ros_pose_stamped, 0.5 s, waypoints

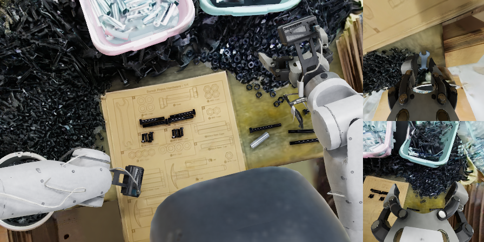R 455 -249 229, 81 11 -58, 14 -99 1, 121. L 279 240 31, 6 16 -98, -93 36 0, 23. Camera 179 34 1242, 16 -3 -99, -21 -98 0
right_pose: {position: {x: 0.4549, y: -0.2493, z: 0.2295}, orientation: {x: -0.887, y: -0.065, z: -0.457, w: 0.029}}
right_gripper: {position: 0.1206}
left_pose: {position: {x: 0.2791, y: 0.2404, z: 0.0310}, orientation: {x: -0.563, y: 0.822, z: 0.050, w: 0.073}}
left_gripper: {position: 0.0229}

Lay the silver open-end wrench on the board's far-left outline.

left_pose: {position: {x: 0.2842, y: 0.2344, z: 0.0460}, orientation: {x: -0.508, y: 0.857, z: 0.046, w: 0.074}}
left_gripper: {position: 0.0000}
